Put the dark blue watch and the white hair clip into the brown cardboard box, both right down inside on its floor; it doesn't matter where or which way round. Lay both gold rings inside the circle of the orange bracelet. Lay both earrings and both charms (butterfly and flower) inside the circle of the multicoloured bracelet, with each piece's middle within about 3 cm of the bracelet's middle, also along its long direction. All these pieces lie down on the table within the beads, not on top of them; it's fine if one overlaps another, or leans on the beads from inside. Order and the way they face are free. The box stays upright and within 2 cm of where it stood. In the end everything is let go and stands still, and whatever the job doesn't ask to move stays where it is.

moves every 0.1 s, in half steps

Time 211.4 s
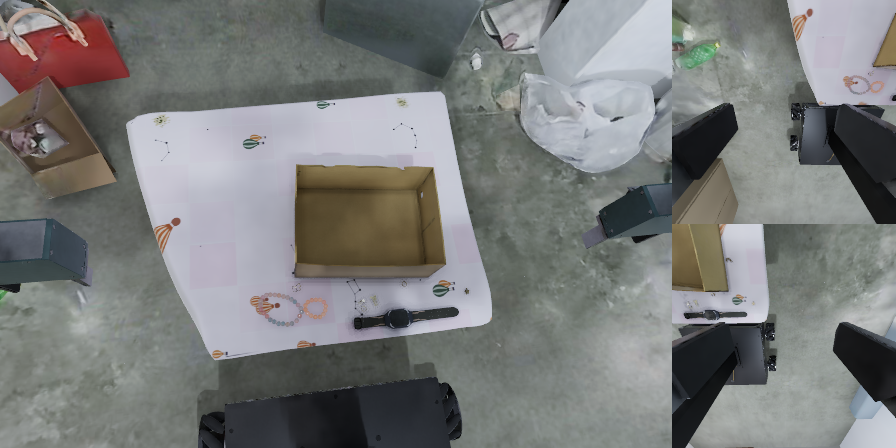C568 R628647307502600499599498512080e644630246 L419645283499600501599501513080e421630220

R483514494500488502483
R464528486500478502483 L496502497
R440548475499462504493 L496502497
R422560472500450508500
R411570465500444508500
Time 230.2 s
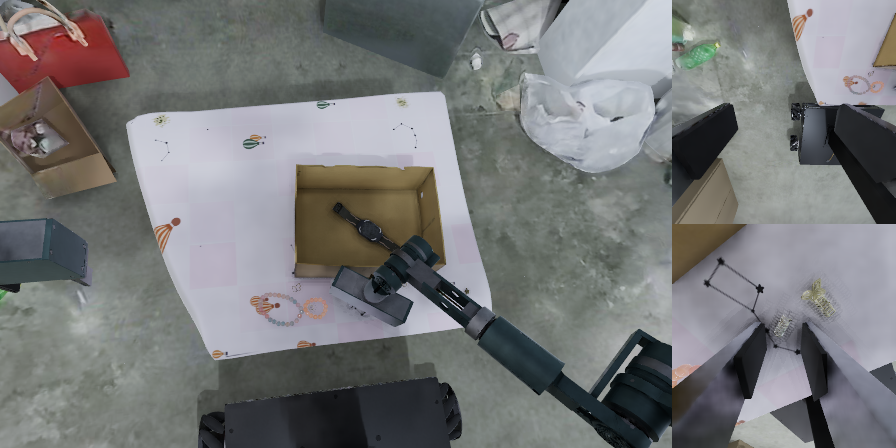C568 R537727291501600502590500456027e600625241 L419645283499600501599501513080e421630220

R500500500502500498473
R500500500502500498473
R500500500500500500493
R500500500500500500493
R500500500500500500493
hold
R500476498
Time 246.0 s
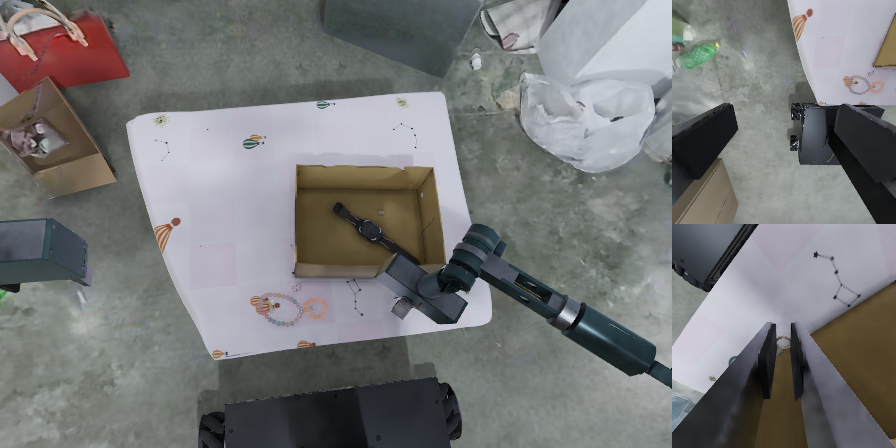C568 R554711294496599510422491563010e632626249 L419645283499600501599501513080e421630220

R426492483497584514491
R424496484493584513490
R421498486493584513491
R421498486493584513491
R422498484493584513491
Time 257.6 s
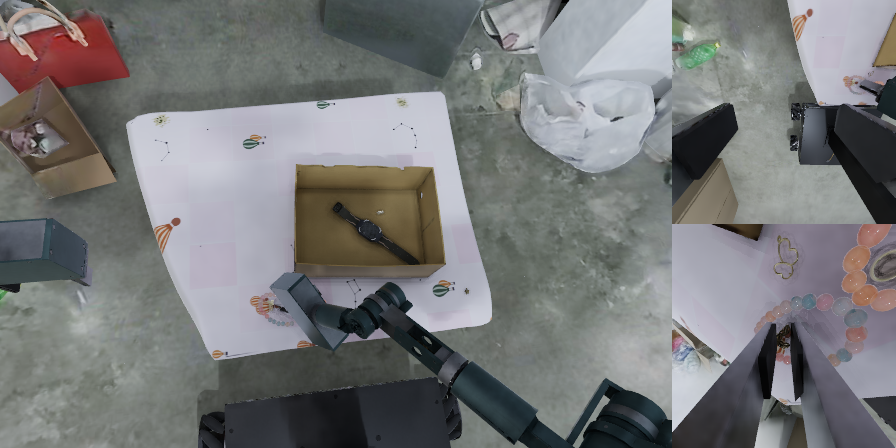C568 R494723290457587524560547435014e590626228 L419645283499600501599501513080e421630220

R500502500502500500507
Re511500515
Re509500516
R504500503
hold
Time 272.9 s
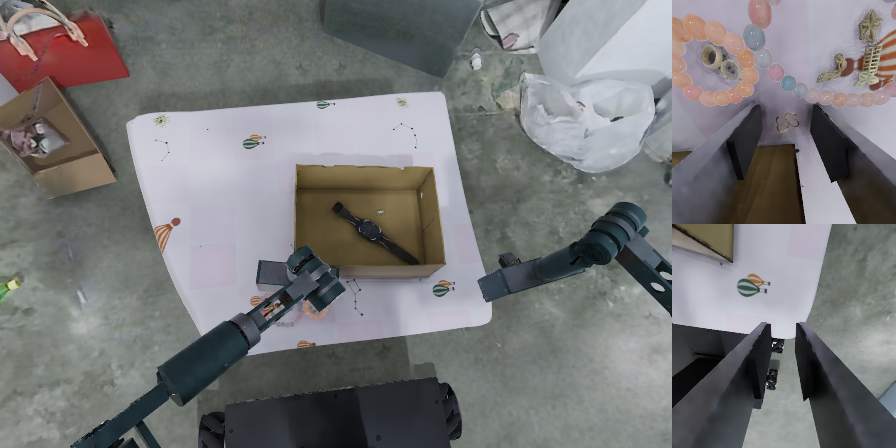C568 R603698296500600501596500528018e668624239 L501727300501600504400500507039e452623234

hold
hold
hold
L500502500500500502500
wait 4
L500502500
L500502500
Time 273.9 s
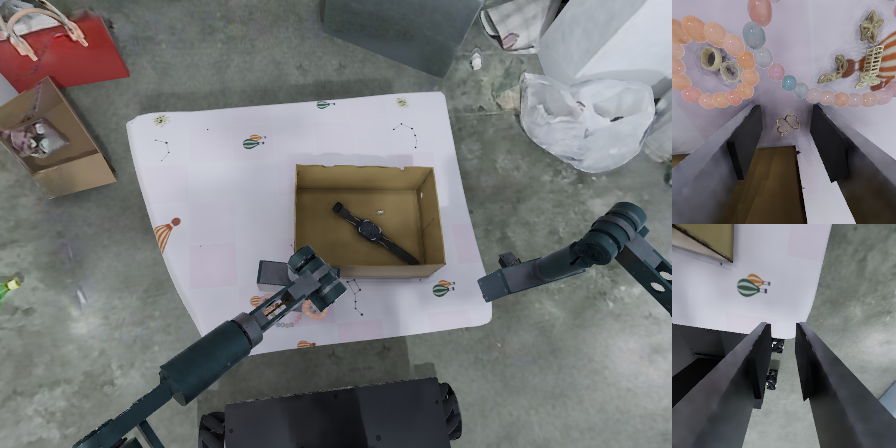C568 R603698296500600501596500528018e668624239 L501728299500600503400500507039e453622234

L500502500
hold
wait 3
L502498500
L502498500500498498461
L500500500500498498461
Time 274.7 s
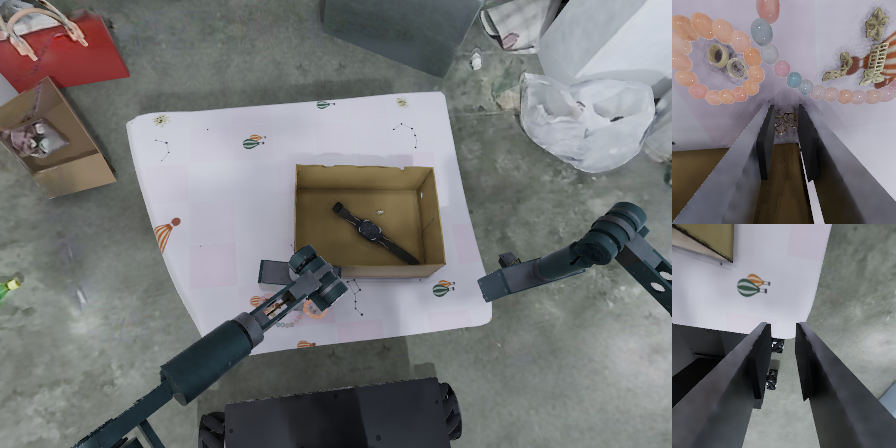C568 R603698296500600501596500528018e668624239 L503727300501600504400500507018e453622234

L498500500500500500483
L500500500500500500483
L502500500500500500483
hold
hold
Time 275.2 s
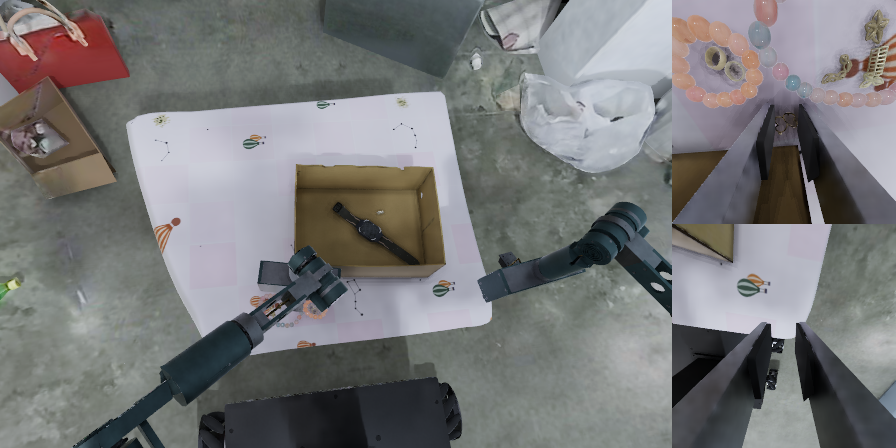C568 R603698296500600501596500528018e668624239 L502727299500600504400500507018e452623233

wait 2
L500474490500496500490
L499450477500492500490
L485450444498468500490
L468456416494444499490
L477502442494460499490
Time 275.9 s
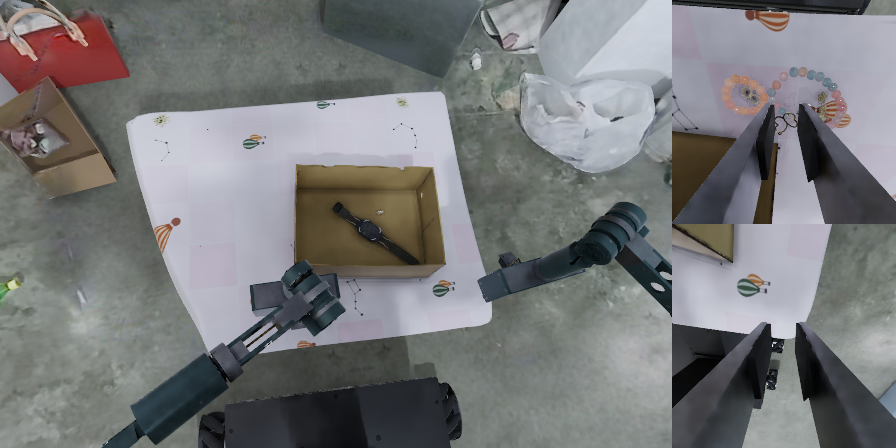C568 R603698296500600501596500528018e668624239 L499717288500600502402501480018e444631223

L490544478498482500490
L497530493500494500490
L499508496
hold
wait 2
L505506497
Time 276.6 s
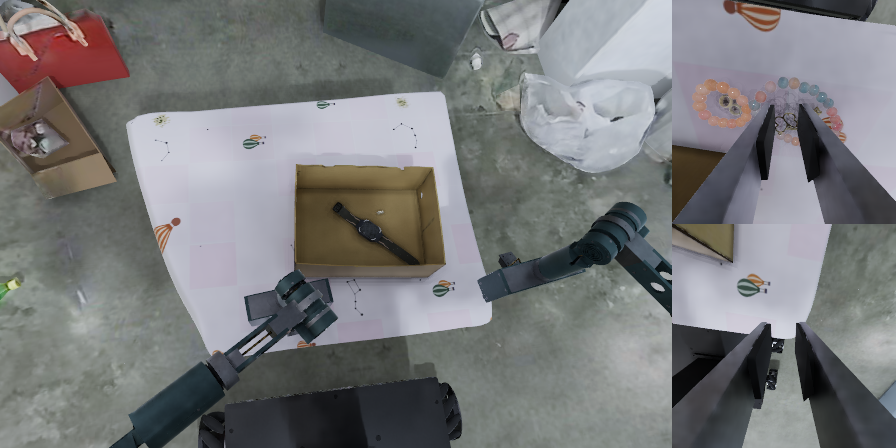C568 R603698296500600501596500528018e668624239 L497722286500600502403500475018e444632221

L507510493498500500490
L505508495498500500514
L500502498498500500507
L500500500
hold
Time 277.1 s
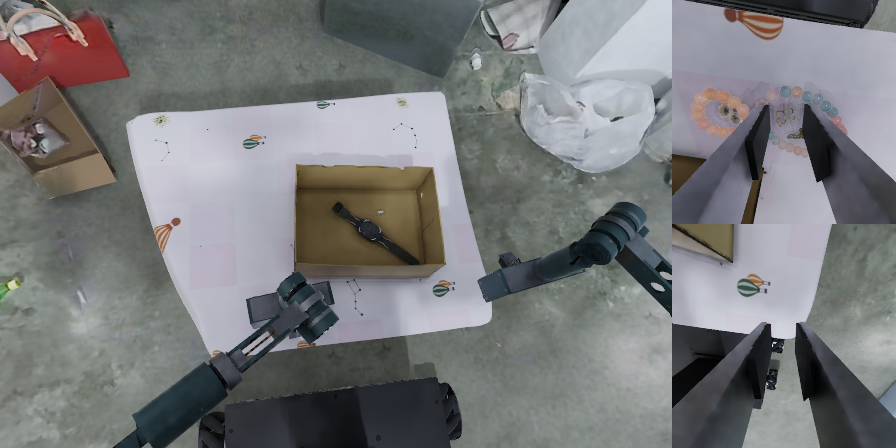C568 R603698296500600501596500528018e668624239 L498724285500600500403500475026e445632221

hold
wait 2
L495484503
L493466505
L478446516
L461434523
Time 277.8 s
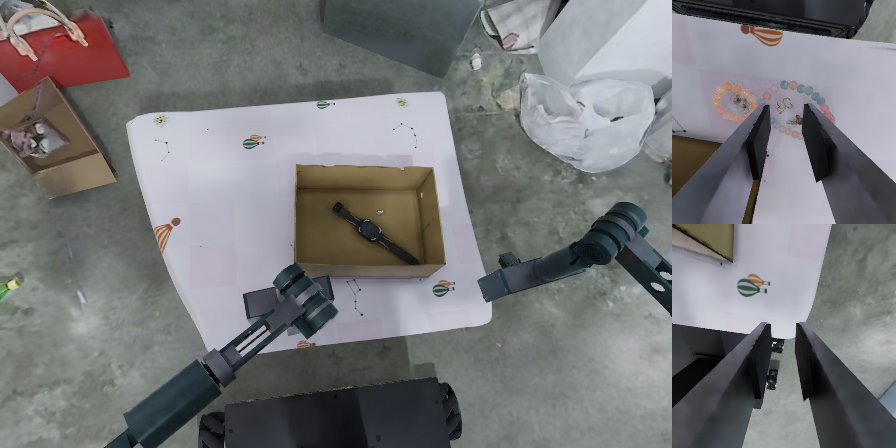C568 R603698296500600501596500528018e668624239 L496715286501600499403501475025e442632221

L456432528
L456436528
L467452524502498500500
L476468518
L488486508
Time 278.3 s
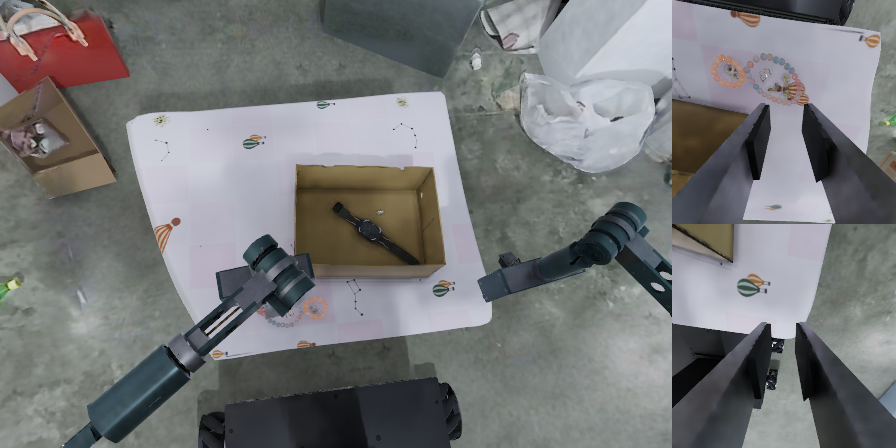C568 R603698296500600501596500528018e668624239 L488702292501600500403501475025e436631224

L497496504e489496506
Le491496504
hold
hold
hold
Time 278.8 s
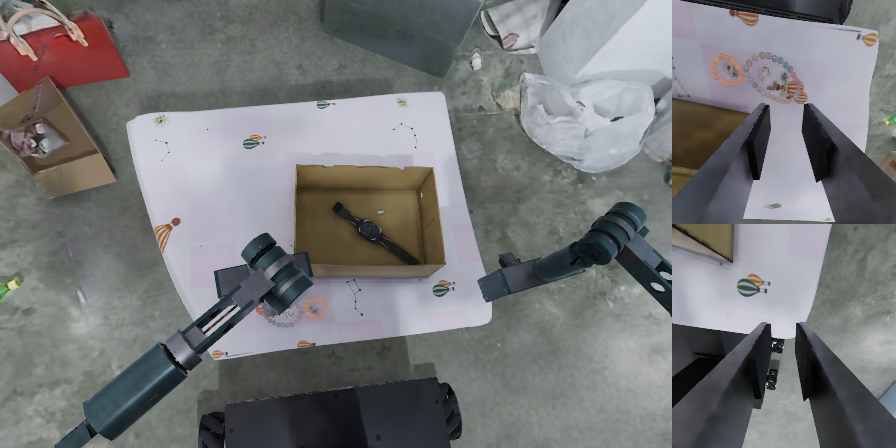C568 R603698296500600501596500528018e668624239 L487702292501600500403501475025e435630224

hold
hold
hold
hold
hold
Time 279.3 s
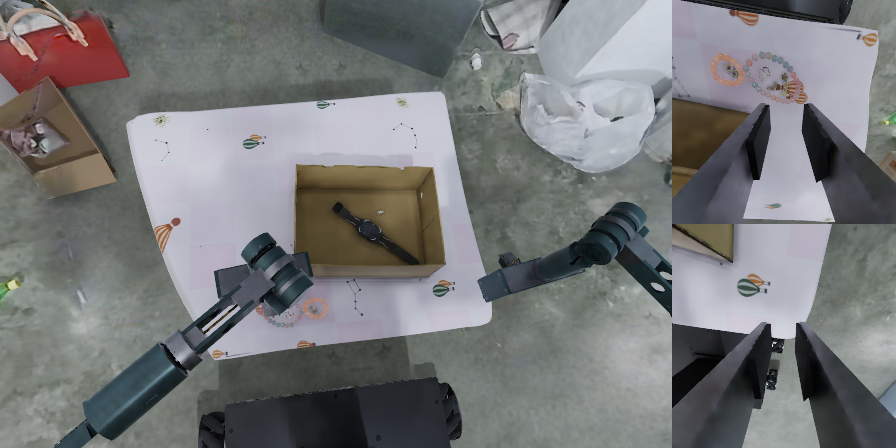C568 R603698296500600501596500528018e668624239 L487702292501600500403501475025e435630224

hold
hold
hold
hold
hold
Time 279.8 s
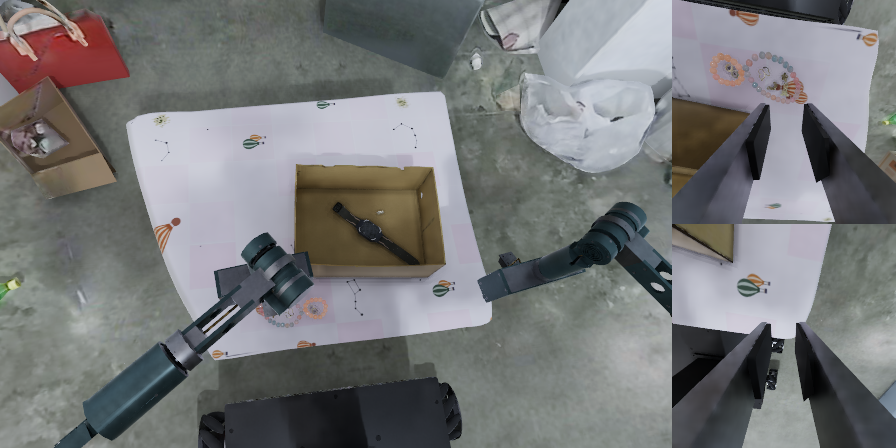C568 R603698296500600501596500528018e668624239 L487702292501600500403501475025e435630224

done
